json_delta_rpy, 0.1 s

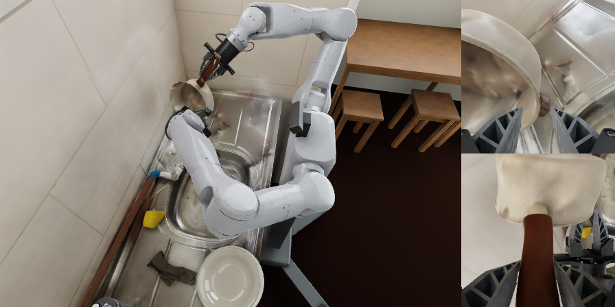R 403 -158 419, 61 46 -64, -79 39 -48, 31. L 416 -89 259, 9 -76 -64, -75 37 -54, 27. Camera 156 585 1024, 12 -57 -81, -98 -19 0

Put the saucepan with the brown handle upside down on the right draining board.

{"right": {"position": {"x": -4.4, "y": -0.9, "z": -16.4}, "rotation": {"roll": -3.3, "pitch": 2.2, "yaw": -0.1}, "grip": 0.00}, "left": {"position": {"x": 0.0, "y": 0.1, "z": -0.4}, "grip": 0.32}}
